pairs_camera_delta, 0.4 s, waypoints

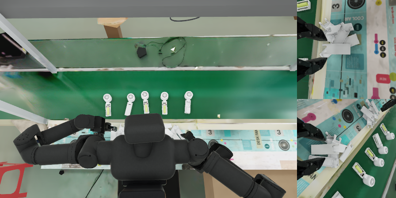R 214 268 1217, -46 -8 89, 68 -67 29, 51. L -259 217 1249, 14 29 95, -99 5 13, 52. Camera 1323, -1 -33 -94

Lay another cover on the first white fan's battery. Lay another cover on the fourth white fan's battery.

R: position x=-6 y=+6 z=+4 rotation rx=+2.4 ry=-1.5 rz=-2.2 grip=-1 | L: position x=+0 y=+0 z=+0 rotation rx=+0.0 ry=+0.0 rz=+0.0 grip=-1
